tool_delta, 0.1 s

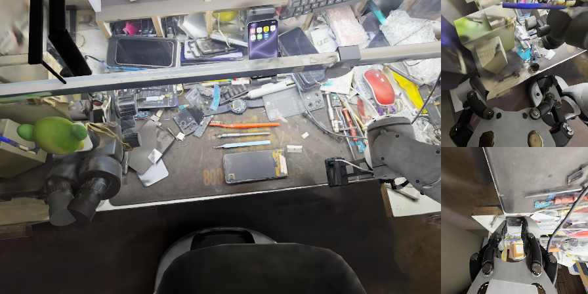R 390 791 141, 32 95 4, -10 -1 100, 30. L -451 566 30, 25 60 76, 95 0 -31, 120. Camera 836, 0 97 23, 100 0 0

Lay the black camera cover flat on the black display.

R531503490500500500486 L500500500500500500501
